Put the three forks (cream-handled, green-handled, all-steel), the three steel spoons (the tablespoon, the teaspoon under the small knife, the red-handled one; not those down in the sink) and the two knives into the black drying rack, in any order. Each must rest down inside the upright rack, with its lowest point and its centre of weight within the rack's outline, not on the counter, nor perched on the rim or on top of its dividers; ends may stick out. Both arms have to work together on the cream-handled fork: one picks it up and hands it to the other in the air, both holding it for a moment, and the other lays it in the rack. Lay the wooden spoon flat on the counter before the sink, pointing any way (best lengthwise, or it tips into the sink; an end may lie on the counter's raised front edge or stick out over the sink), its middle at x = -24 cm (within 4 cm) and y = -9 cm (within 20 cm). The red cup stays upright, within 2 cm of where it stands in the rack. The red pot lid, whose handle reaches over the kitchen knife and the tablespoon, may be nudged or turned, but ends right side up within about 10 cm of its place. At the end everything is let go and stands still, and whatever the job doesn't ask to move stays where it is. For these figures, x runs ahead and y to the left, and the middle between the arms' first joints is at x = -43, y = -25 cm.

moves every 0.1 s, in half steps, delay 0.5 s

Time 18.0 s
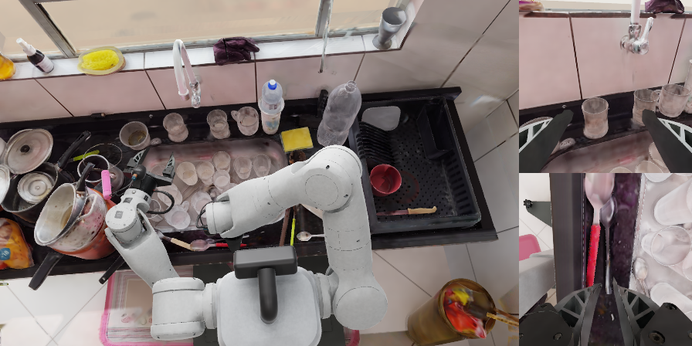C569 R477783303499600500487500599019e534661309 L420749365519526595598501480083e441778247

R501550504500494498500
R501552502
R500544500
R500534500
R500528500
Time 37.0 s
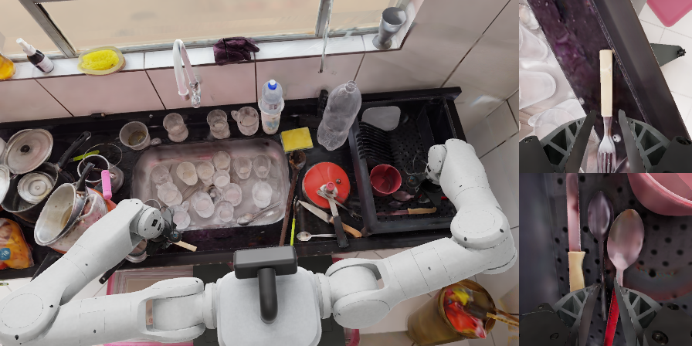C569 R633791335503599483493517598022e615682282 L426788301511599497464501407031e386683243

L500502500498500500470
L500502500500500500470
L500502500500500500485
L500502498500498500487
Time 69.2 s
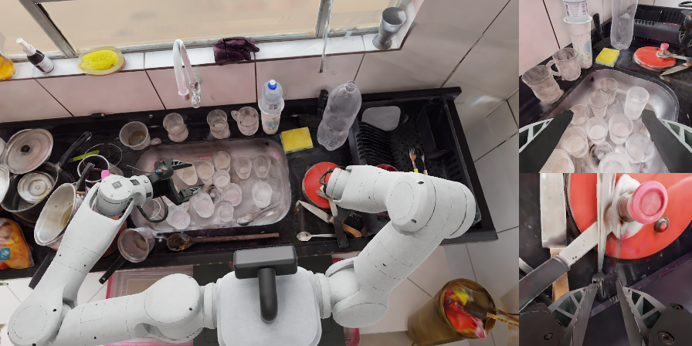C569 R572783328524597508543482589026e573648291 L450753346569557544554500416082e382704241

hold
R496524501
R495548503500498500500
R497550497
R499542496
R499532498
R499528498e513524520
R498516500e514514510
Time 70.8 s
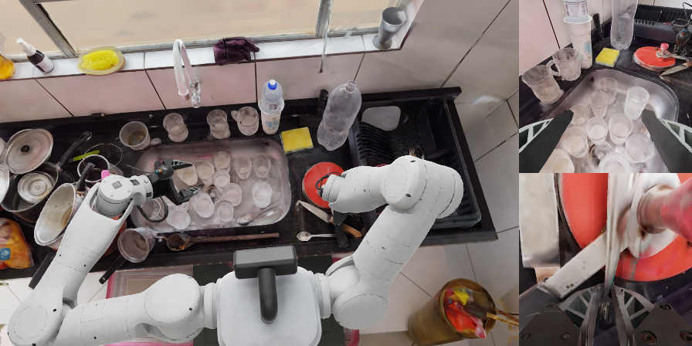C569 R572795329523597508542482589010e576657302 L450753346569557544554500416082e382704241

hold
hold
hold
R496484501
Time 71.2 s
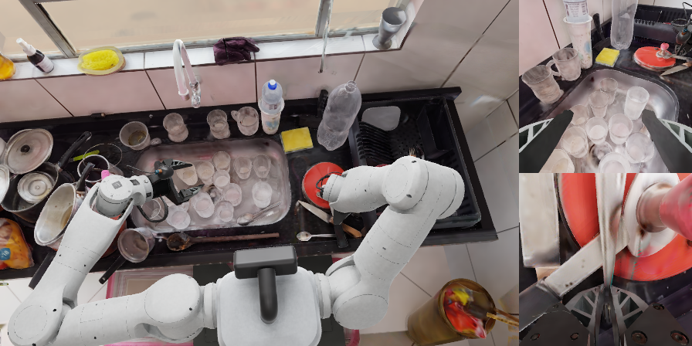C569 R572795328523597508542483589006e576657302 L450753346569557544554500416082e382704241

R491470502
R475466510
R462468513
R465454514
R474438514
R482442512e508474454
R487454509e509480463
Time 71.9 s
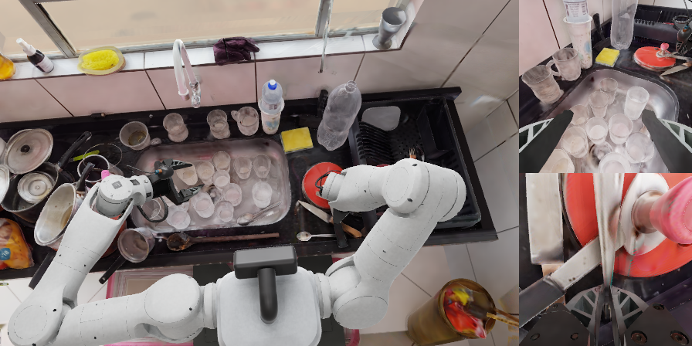C569 R570792329523597507542483589006e575654299 L450753346569557544554500416082e382704241

R493476504
R497492503
hold
hold
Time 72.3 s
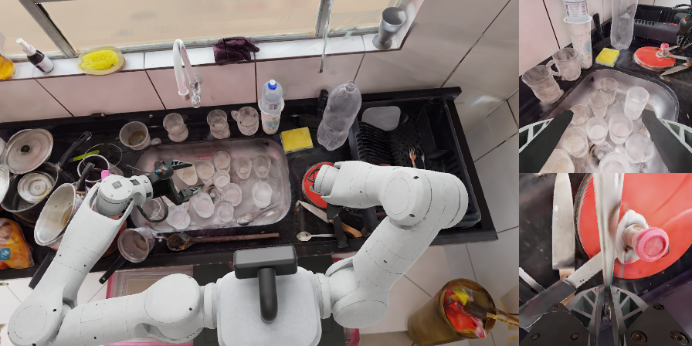C569 R564782330523597507542483589006e572649294 L450753346569557544554500416082e382704241

R490476499500490498494
R477452500500478498494
R485440511501462496494
R498438516501454494494
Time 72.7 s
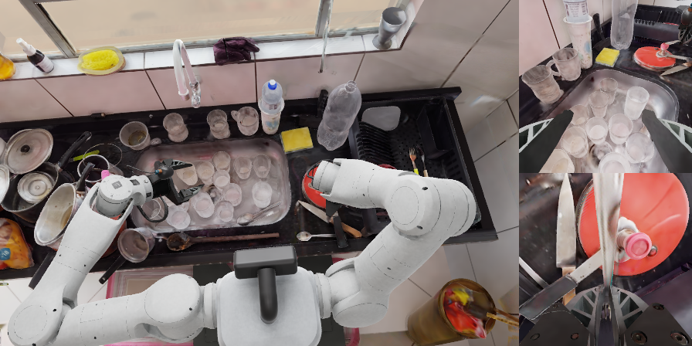C569 R563778331523597508542483589006e573647290 L450753346569557544554500416082e382704241

R526448527504444493494
R552458538506436493494
R580474541506436493494
R597486548506434493494
R609494549506434493494e564520467
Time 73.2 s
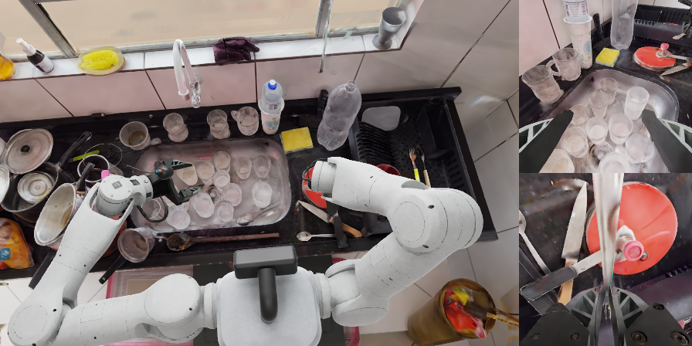C569 R560769332523597512522483596006e573644282 L450753346569557544554500416082e382704241

R614496554508434492494e575530474
R612500554508434494494
R614500554508434494494
R618500553508436494494
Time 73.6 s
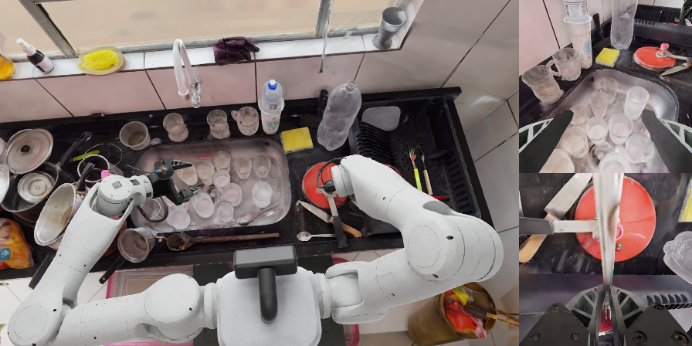C569 R572762341519594527471480593006e578642271 L450753346569557544554500416082e382704241

R618500553508436494494
R614510554506438493494e589588508
R574510533503466497494e559564505
R565512537507466498494
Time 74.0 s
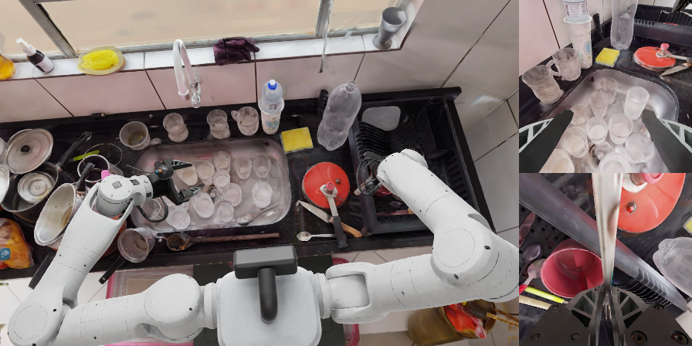C569 R594761352506592539425479563006e591648267 L450753346569557544554500416082e382704241

R545508526505470497494
R554542522502478499494
R552564530503464497494
R542596515500480498494
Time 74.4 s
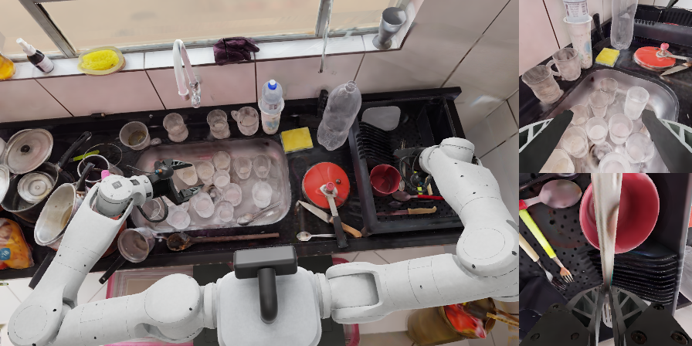C569 R615762362492591542404482521006e605661269 L450753346569557544554500416082e382704241

R517602504
R503586497
R502562499
R502542500
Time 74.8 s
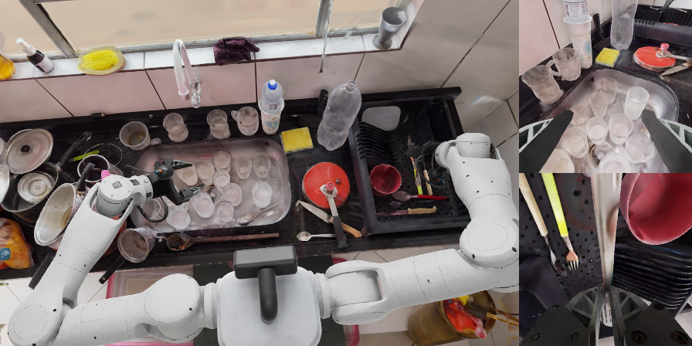C569 R625768368483589542401484496006e612672273 L450753346569557544554500416082e382704241

R502538499
R502520499500500500514
R502508499500500500512
R504500501500500500508
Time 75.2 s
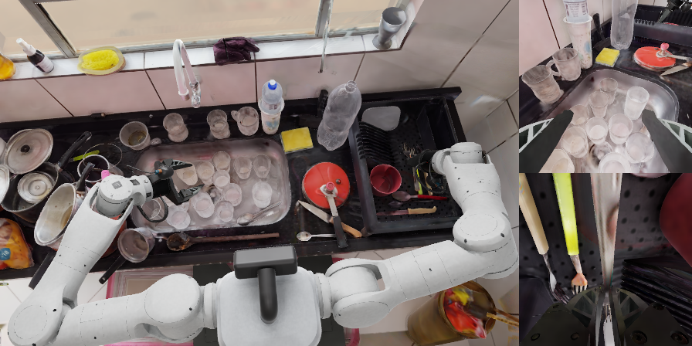C569 R628786369482589541402484491006e616684280 L450753346569557544554500416082e382704241

hold
hold
hold
hold
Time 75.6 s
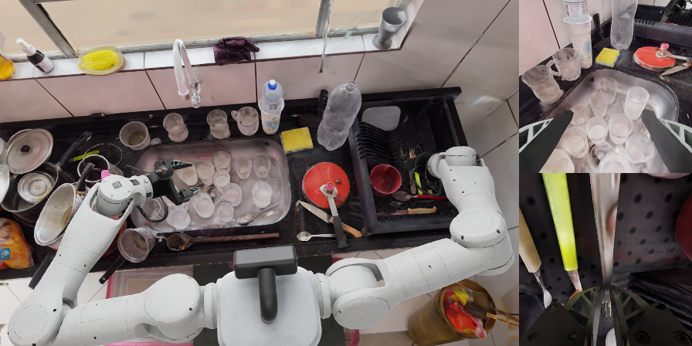C569 R628791369481589541402484491013e616687282 L450753346569557544554500416082e382704241

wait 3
R500474500
R500446500
R490410498500496498500
R482390491499494496500
R455390476492486492523
R430402457485478488523
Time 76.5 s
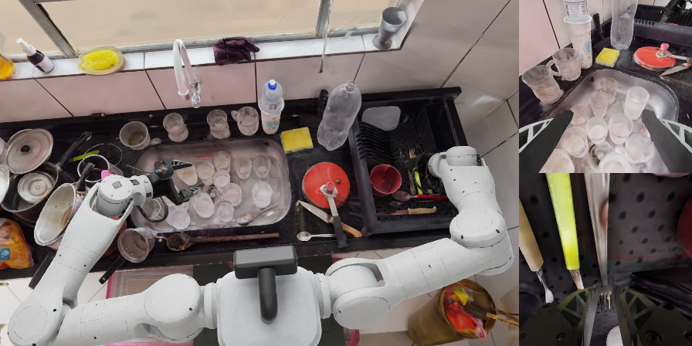C569 R629791369481589541402484491017e616686281 L450753346569557544554500416082e382704241

R405436443477470484513
R393466433473466483500
R385490427473462483500
R384496429474462481500
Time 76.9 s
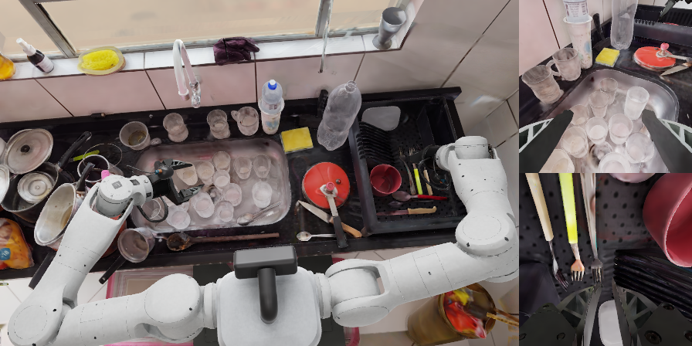C569 R626773367482591538402486488022e613675277 L450753346569557544554500416082e382704241

R383502426472462480500
R385504427472462480500
R387518425474462481500e403454539
R388530428474462479500e388460550
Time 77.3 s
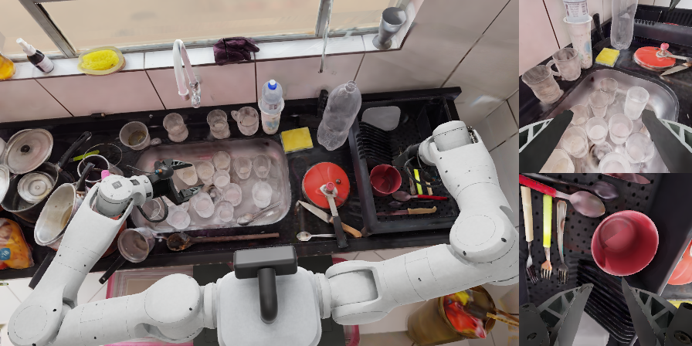C569 R607761355487597519405493468039e602659275 L450753346569557544554500416082e382704241

R399550428475462475500
R402564431477462478500
R416572439480466480500
R432576450484470481500e385522571
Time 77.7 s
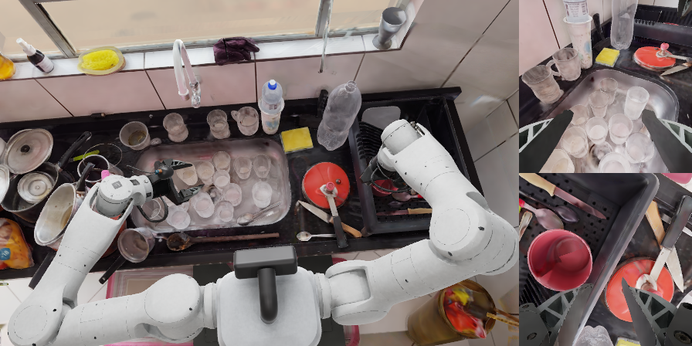C569 R583762340498600497416497445039e588650279 L450753346569557544554500416082e382704241

R454560463489480487500e396522552
R473544475493486488500
R488522489498492493500
R495508497
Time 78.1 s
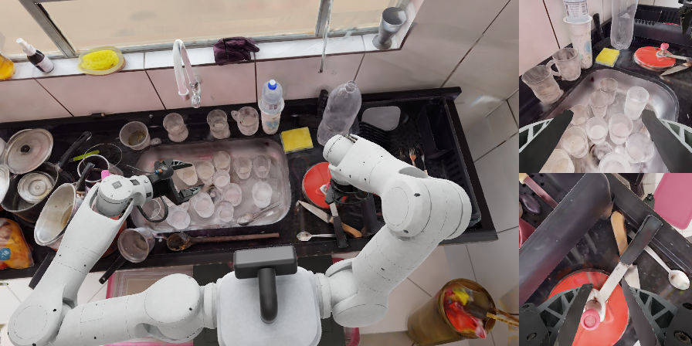C569 R562772327517597484433500426039e568646291 L450753346569557544554500416082e382704241

hold
hold
hold
R500526500
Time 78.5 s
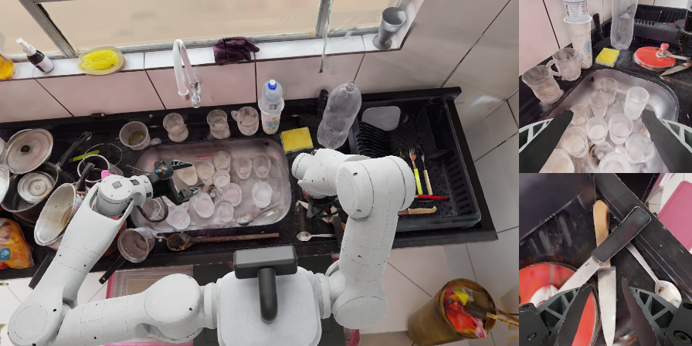C569 R553783321528594480443500418039e551650301 L450753346569557544554500416082e382704241

R502550500
R505552497
R504542499
R502534499
R502528500
R502516500
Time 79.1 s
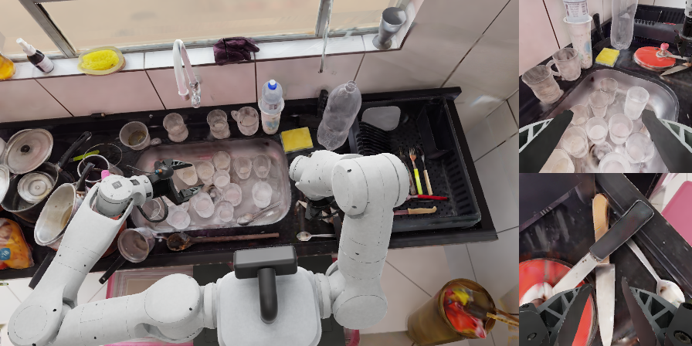C569 R553786321529594481444500417039e549653303 L450753346569557544554500416082e382704241

R502504500
R504500501500500500460
R504500501500500500460
R502500500500502500473
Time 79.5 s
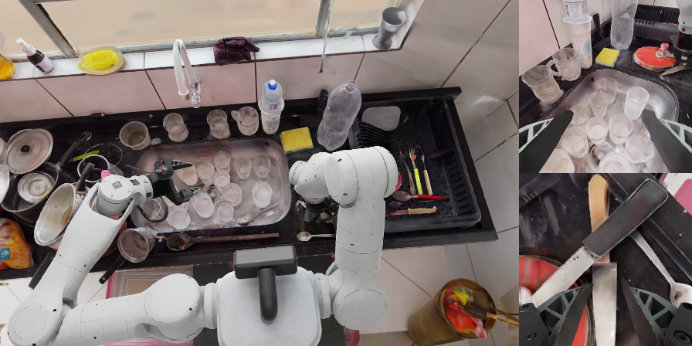C569 R553795321529594481444500417039e548658309 L450753346569557544554500416082e382704241

R500500500500502500473
R500500500500500500473
hold
hold
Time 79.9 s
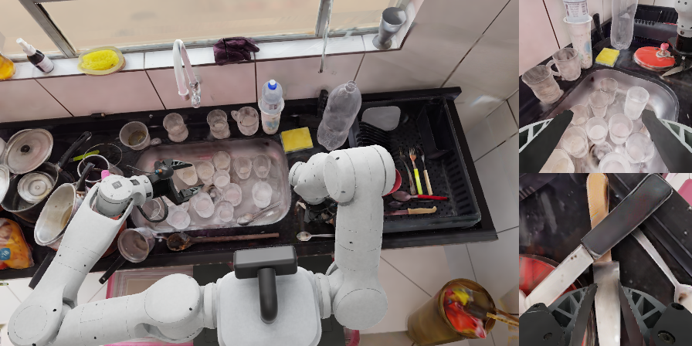C569 R553796321529594481444500417027e547659310 L450753346569557544554500416082e382704241

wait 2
R485496500
R471492501501500502490
R452488502503500505490
R442488500505500505490
R438490501505498505490
R438490499505498505490
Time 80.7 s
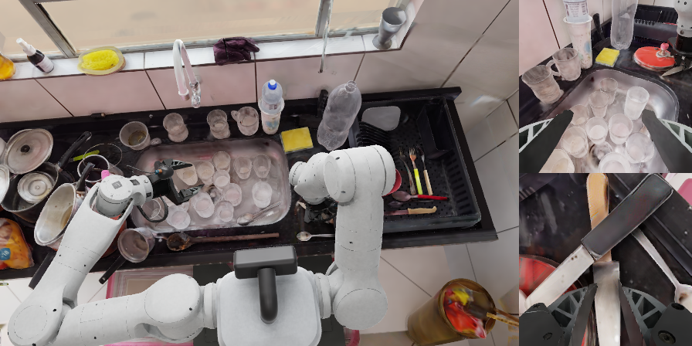C569 R553796321529594480444500417027e547659310 L450753346569557544554500416082e382704241

R438488501505498505490
R437486502505498505490e488494491
R452466502e499482479
R463444501
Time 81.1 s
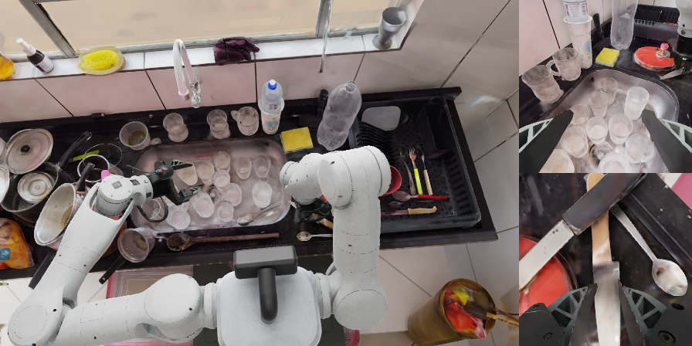C569 R543794320525595482443499418027e544658308 L450753346569557544554500416082e382704241

R472444503
R481454503
R491476504
R495492503
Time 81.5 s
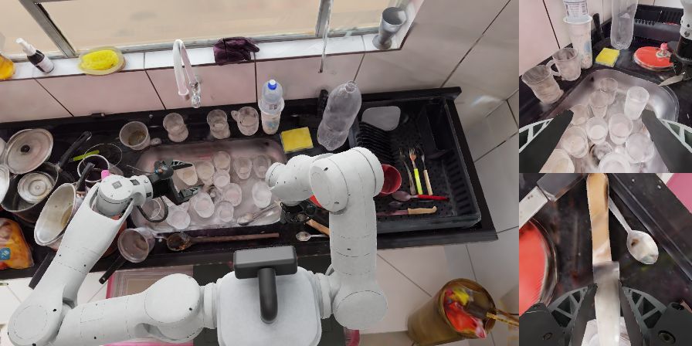C569 R531791320522596484443500418027e541656306 L450753346569557544554500416082e382704241

hold
hold
R516478508500504500490
R535456515500506500490
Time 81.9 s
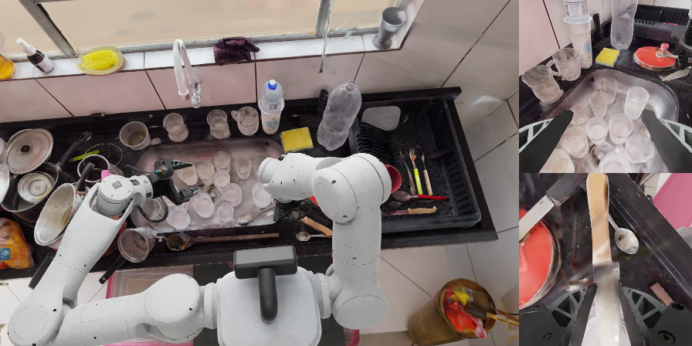C569 R527782320522596485444500417027e542651300 L450753346569557544554500416082e382704241

R567438530503512497490
R588428537503518495490e553470456
R606434546503520495490e555478463
R618444555503522495490
R624464557501524494490
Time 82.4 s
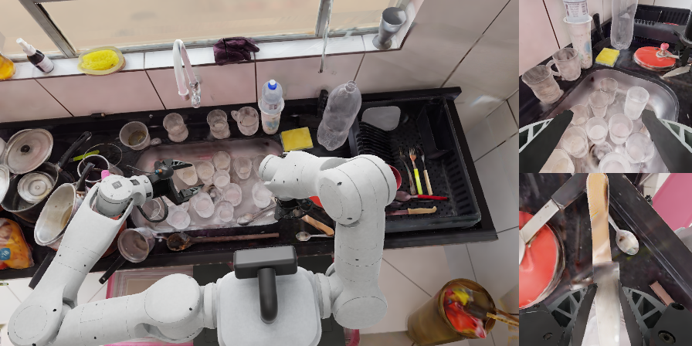C569 R529778321522596484443500418027e545649298 L450753346569557544554500416082e382704241

R626480557501524494490
R628492556501524494490e528518520
R628498556501524494490e509520529
R634500555500524492490
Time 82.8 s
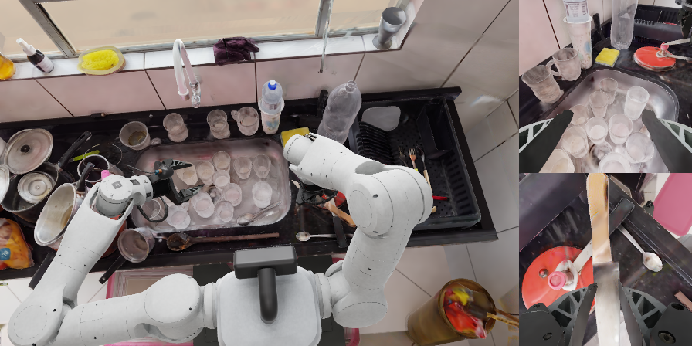C569 R548765329524596483434503425027e557645292 L450753346569557544554500416082e382704241

R634502555500524492490
R634502557500524492490e503544554
R632502557500522492490e494554563
R638502556501522490490
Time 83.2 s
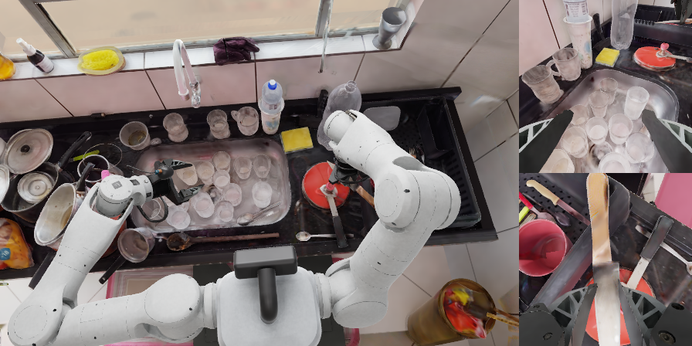C569 R574761341524595480423506437027e568648295 L450753346569557544554500416082e382704241

R638508556501522490490
R627530551500520492490e524608566
R614550548500518492490e530632561
R574578527500510492490
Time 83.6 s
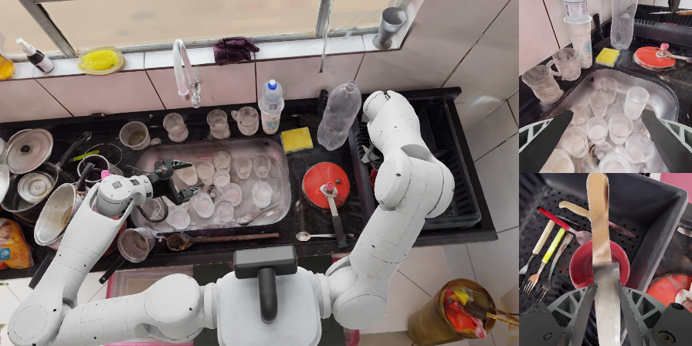C569 R600761352525594475414509450027e571657304 L450753346569557544554500416082e382704241

R534600511501504494490
R503588503
R502568499
R500548502
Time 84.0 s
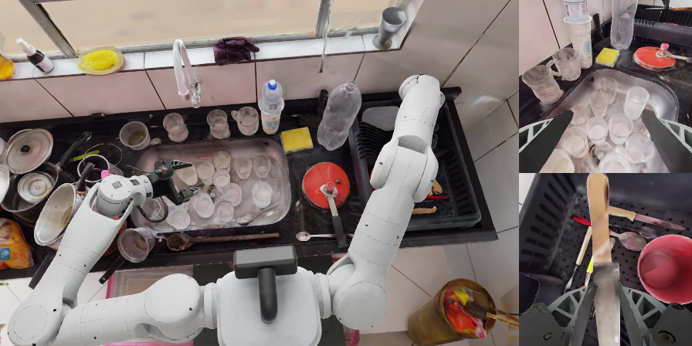C569 R626765363525593472408513464027e575675316 L450753346569557544554500416082e382704241

R498540500
R500522500500498500514
R502508500500500500512e493512504
R501500502500500500510e493508504
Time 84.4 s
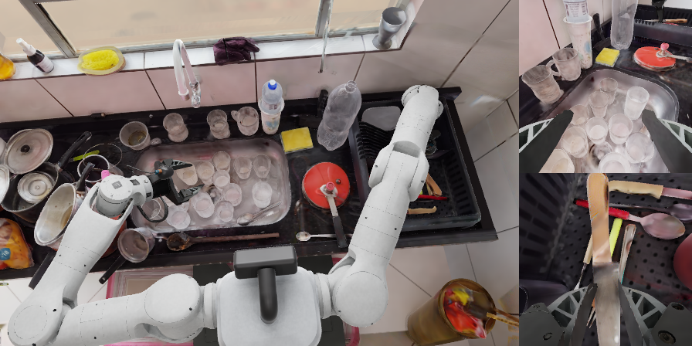C569 R633782366527592471407516467027e579691321 L450753346569557544554500416082e382704241

hold
hold
hold
hold
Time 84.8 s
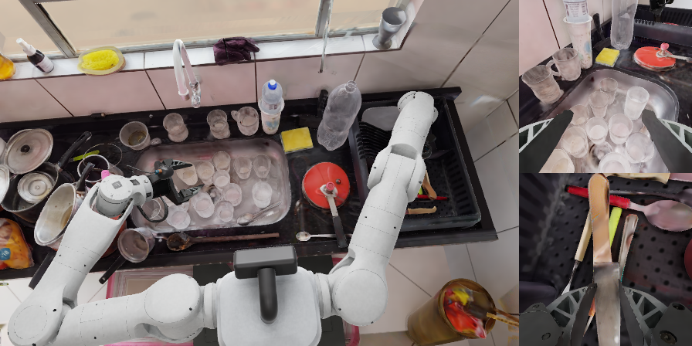C569 R633789366526592471407516467033e580696322 L450753346569557544554500416082e382704241

hold
hold
hold
hold
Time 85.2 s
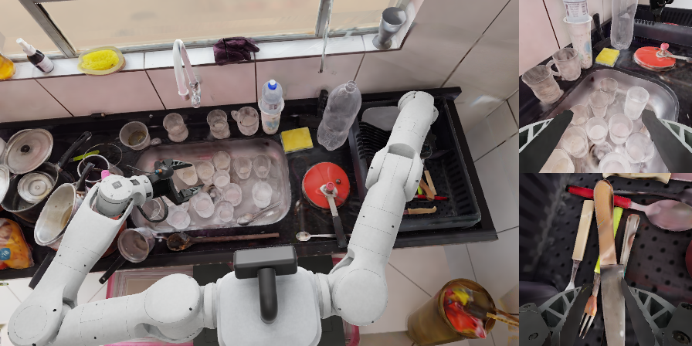C569 R633788366527592471407516467038e579696322 L450753346569557544554500416082e382704241

R500470500
R498442500
R486404492501494502500
R472386478501488504500
R439398455501476511482
R412422434500466516482
R389456418499460520489e456370414
R386482415501456519500e461394410
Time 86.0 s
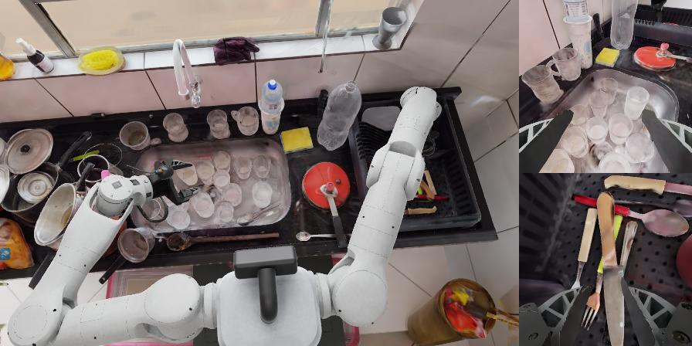C569 R632780365526592471407516466038e578689321 L450753346569557544554500416082e382704241

R382496406501456521500
R379498407500454523500
R379500409499454520500
R380502411499454518500
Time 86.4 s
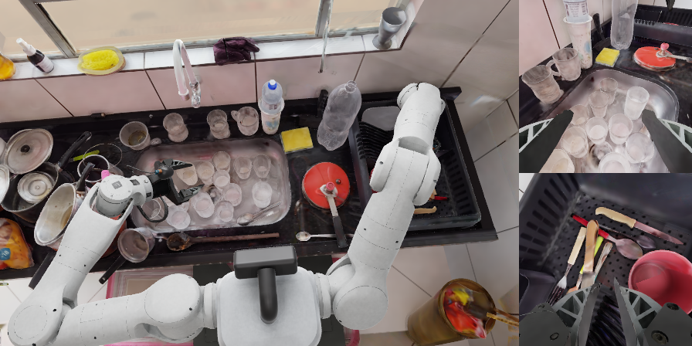C569 R619763356524594477415509447021e571664310 L450753346569557544554500416082e382704241

R384516412499454520500
R386528413497454520500
R389544416495454519500
R395558419494454517500
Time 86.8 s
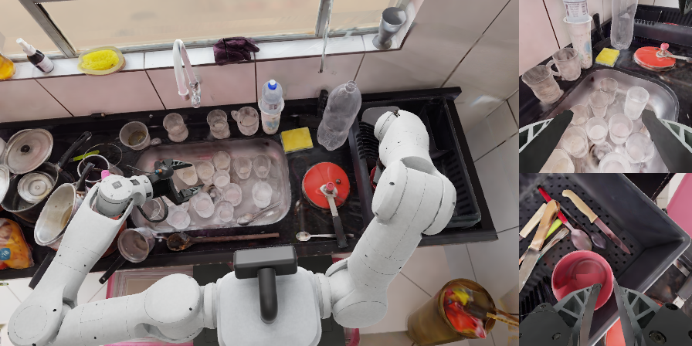C569 R595762338516597484437498423020e566646292 L450753346569557544554500416082e382704241

R407568427492460514500
R420574434491464512500
R443558450491474510500
R459542460492482506500e507522543
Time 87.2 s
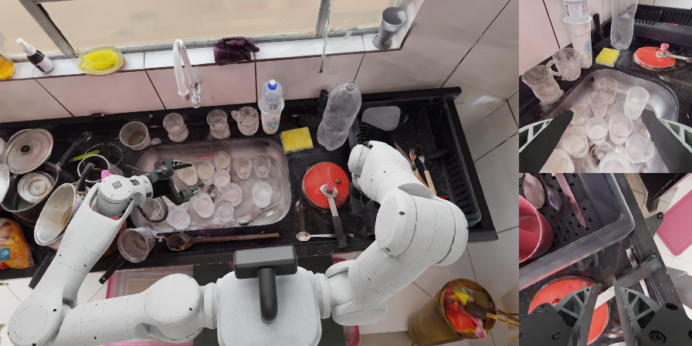C569 R571766321507599487467491406020e564640280 L450753346569557544554500416082e382704241

R480522480497490503500
R492508490
hold
hold
